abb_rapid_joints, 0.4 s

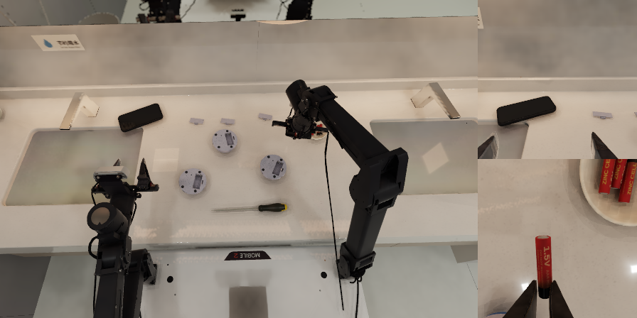R joints 20 111 101 -66 6 30, 405 -176 82, 21 -1 -98, -18 -98 -3, 9. L joints 7 15 15 1 7 -2, 258 311 191, 100 -1 -2, -1 -100 4, 64. Camera -80 21 826, 48 -1 -88, -2 -100 -1
T_ROB_R: MoveAbsJ [19.7,111.2,100.7,-66.3,5.7,29.9], vmax, fine, tool0;
T_ROB_R: g_MoveTo 9.1;
T_ROB_L: MoveAbsJ [6.7,15.2,14.9,1.0,7.0,-2.4], vmax, fine, tool0;
T_ROB_L: g_MoveTo 64.4;

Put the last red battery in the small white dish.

T_ROB_R: MoveAbsJ [6.4,116.3,101.5,-59.8,4.6,16.0], vmax, fine, tool0;
T_ROB_R: g_MoveTo 4.5;
T_ROB_L: g_MoveTo 63.6;
